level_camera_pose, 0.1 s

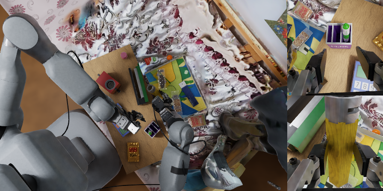R 52 1197 68, -26 77 59, 71 -26 65, 37. L -28 1113 -84, 45 86 -25, -60 9 -80, 44. Camera 1390, -1 100 5, 100 1 0
R513799267474577559571474565037 L493778229545586475440509420044

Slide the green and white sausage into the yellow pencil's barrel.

R513799267474577559571474565000 L494779227547585476442509419044
